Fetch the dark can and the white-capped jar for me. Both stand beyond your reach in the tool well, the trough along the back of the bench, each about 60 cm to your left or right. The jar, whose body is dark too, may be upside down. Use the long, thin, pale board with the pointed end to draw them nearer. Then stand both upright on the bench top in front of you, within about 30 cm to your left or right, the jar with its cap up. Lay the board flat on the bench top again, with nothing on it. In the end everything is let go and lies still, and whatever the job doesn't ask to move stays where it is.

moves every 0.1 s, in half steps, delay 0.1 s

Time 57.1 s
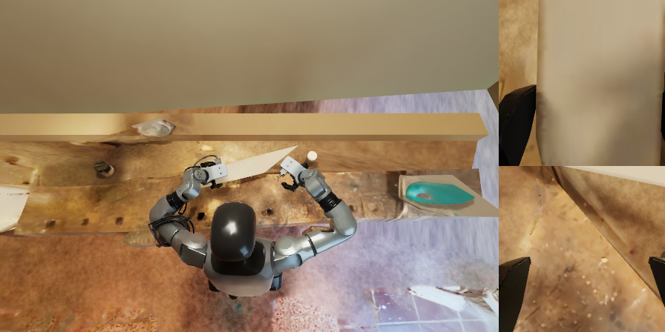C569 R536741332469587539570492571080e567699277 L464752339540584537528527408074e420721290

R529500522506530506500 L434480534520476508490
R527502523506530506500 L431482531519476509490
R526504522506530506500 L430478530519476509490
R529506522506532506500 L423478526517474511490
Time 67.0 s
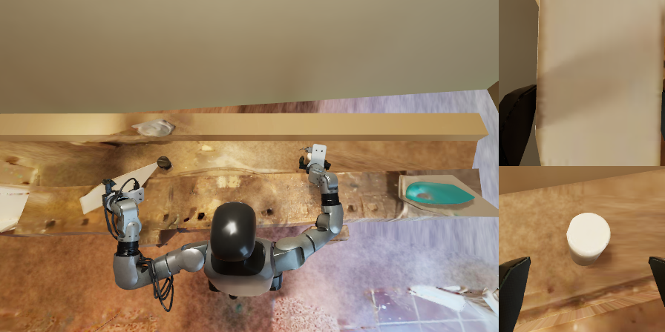C569 R562749352515573567598500478080e563717281 L376709309428553545492558419074e410703244

hold
hold
L487496499504502496490
L470492499507502496490
L459502497515504493490
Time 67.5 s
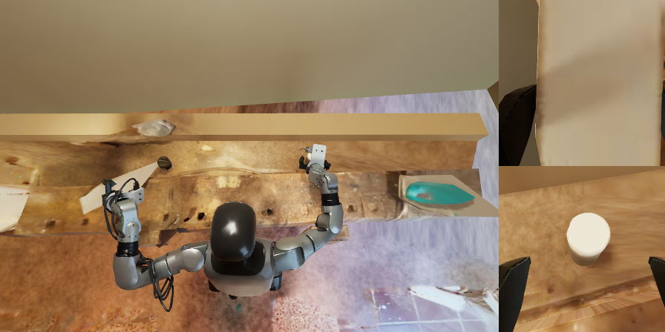C569 R562749352515573567598500478080e563717281 L375709309429553546492559420074e410703243

L457512490522506491490
L460530484528508488490
L466538484531510488490
L467542485531510488490
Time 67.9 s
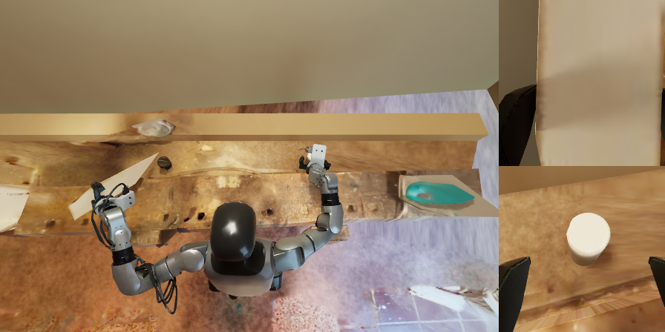C569 R562749352515573567598500478080e563717281 L368711306433549556493571430074e411707239

L467544485531510488490
L469544487532512487490
L468544484534512488490
L482548499532514487490
